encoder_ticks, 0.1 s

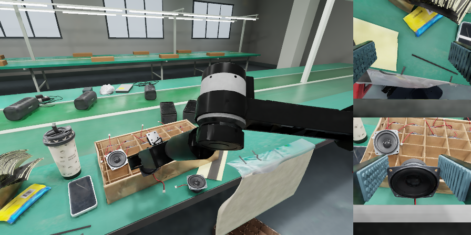R joints 31 82 -90 76 64 57, 507 89 170, 68 41 -61, 56 -83 6, 62. L joints -55 -2 -109 77 -126 118, 346 495 194, 28 1 -96, 63 -76 18, 84. Torso joints 0. Base. Camera 97 0 495, 90 0 -43, 0 -100 1
2395,2976,1020,2916,2771,2694,62,1427,2030,806,2928,612,3388,84,0,0,0,2048

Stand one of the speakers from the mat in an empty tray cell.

2375,2980,1038,2879,2756,2696,21,1427,2031,806,2928,612,3388,84,0,0,0,2048
